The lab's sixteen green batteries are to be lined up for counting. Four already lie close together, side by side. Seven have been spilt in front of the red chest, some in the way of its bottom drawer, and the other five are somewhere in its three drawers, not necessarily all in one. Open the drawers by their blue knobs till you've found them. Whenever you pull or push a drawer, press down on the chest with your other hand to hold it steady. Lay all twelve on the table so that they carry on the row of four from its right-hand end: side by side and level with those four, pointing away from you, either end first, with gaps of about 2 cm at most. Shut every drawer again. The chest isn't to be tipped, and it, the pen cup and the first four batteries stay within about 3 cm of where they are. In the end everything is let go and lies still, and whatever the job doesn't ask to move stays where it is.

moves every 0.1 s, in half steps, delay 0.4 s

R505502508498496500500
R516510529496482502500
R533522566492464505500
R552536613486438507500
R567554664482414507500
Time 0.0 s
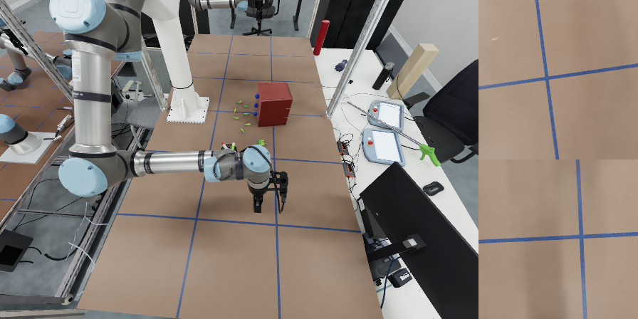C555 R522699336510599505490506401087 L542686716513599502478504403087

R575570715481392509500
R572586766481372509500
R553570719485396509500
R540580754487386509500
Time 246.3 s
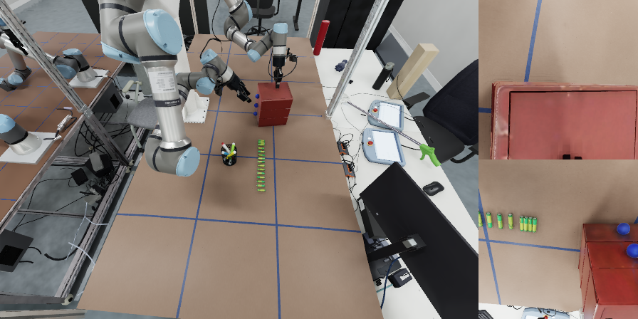C555 R515687481564577506490500600060 L560700523504590457509457410008

L500502504
L500502504
L500502504
L500502504
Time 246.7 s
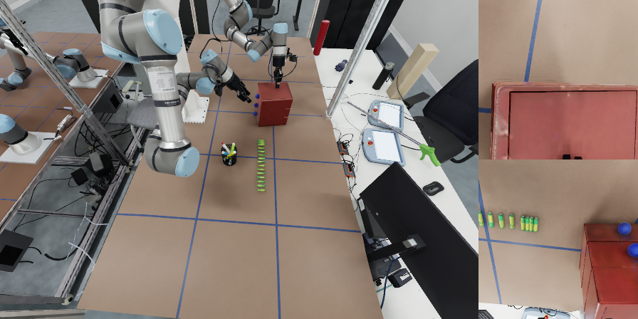C555 R515687480564577506490500600060 L560700523504590457509457410008

L500502502
L499478512
L498456522
L497416538
L497378550
L498358558500500500540
L496346562500500500540
L496362558500500500540
L495380550500500500540
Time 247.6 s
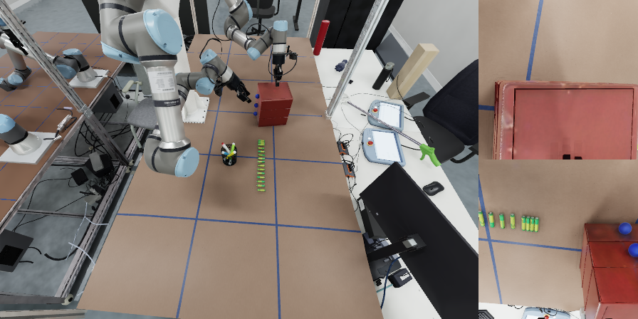C555 R515687480564576506490500600060 L559696525504591458509458410008

L498416536500500500540
L500446524500500500527
L501468514500500500513
L501482510500500500513
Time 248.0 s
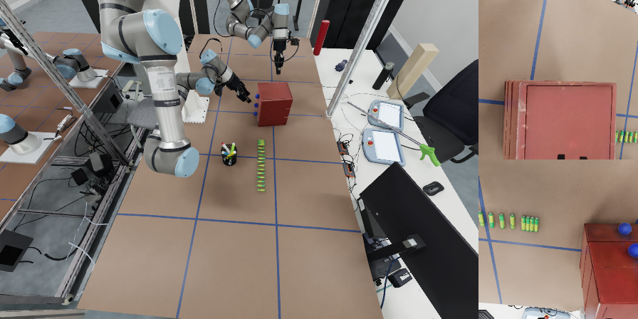C555 R515687480564577506490500600060 L559679532504591458509458410026

L500490506500500500506
L500494504
L502496502
L502498502
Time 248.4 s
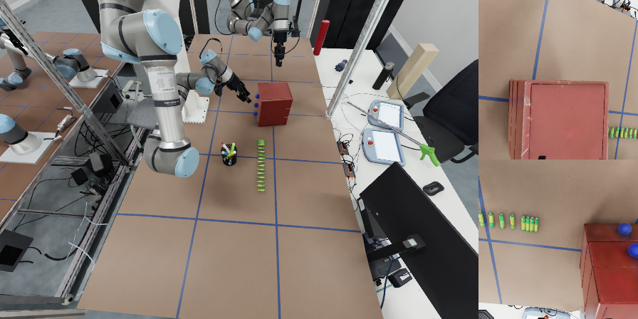C555 R515687480564577506490500600060 L558672535504591458509458410057

hold
hold
hold
hold
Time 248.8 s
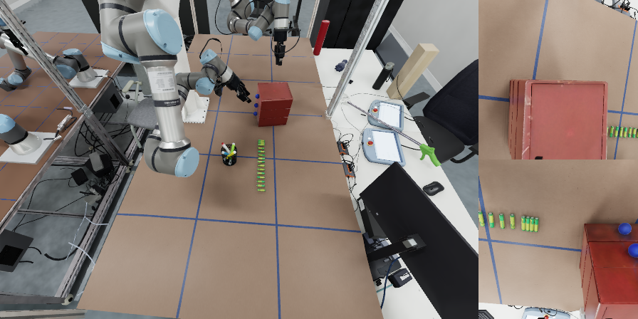C555 R515687480564577506490500600060 L558671535503591458509458410061

hold
hold
hold
hold
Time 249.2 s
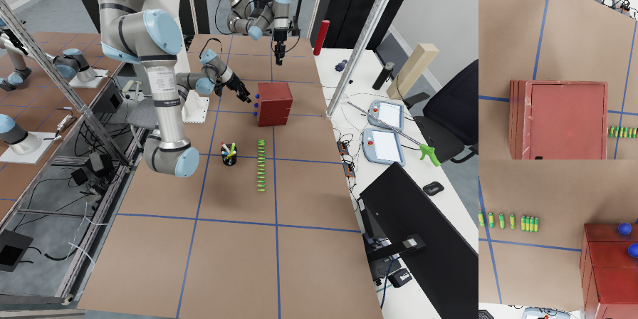C555 R515687480564577506490500600060 L558670536503591458509458410061

hold
hold
hold
hold
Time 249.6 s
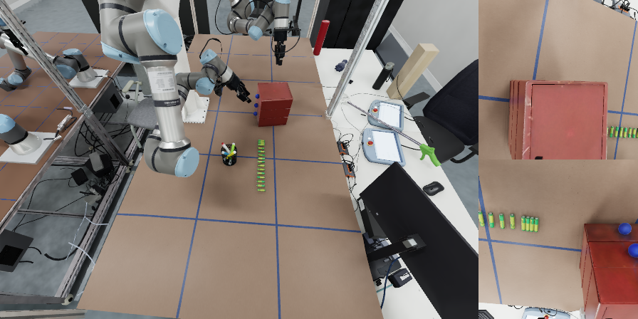C555 R515687480564577506490500600060 L558670536504591458509458410061

hold
hold
hold
hold
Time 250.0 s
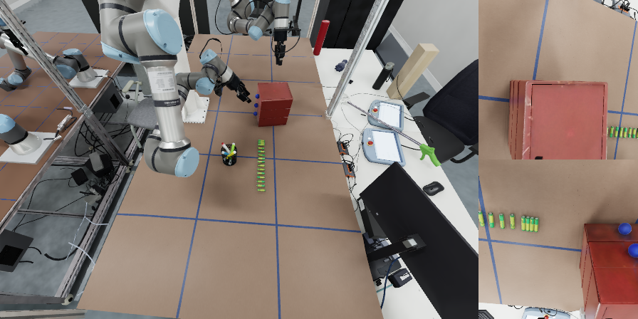C555 R515687480564577506490500600060 L558670536504591458509458410061

done
